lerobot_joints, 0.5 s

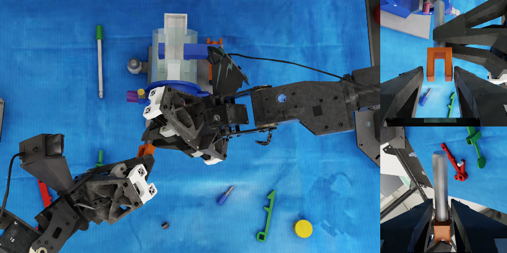R joints 7 5 16 -4 21 120, -60 45 213, -7 74 -67, -37 -64 -67, 13. L joints -37 8 13 -124 -76 15, -100 61 225, 62 -51 -60, 7 -72 69, 23. Camera -168 -2 809, 21 -2 -98, 1 -100 2
{"right_j1.pos": 7.4, "right_j2.pos": 5.4, "right_j3.pos": 15.6, "right_j4.pos": -4.0, "right_j5.pos": 21.4, "right_j6.pos": 120.1, "right_grip.pos": 22, "left_j1.pos": -36.7, "left_j2.pos": 7.6, "left_j3.pos": 13.0, "left_j4.pos": -124.4, "left_j5.pos": -75.9, "left_j6.pos": 15.4, "left_grip.pos": 41}

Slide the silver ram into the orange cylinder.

{"right_j1.pos": 7.4, "right_j2.pos": 5.5, "right_j3.pos": 15.4, "right_j4.pos": -4.0, "right_j5.pos": 21.5, "right_j6.pos": 120.2, "right_grip.pos": 33, "left_j1.pos": -36.4, "left_j2.pos": 7.8, "left_j3.pos": 13.0, "left_j4.pos": -124.5, "left_j5.pos": -75.7, "left_j6.pos": 15.2, "left_grip.pos": 0}
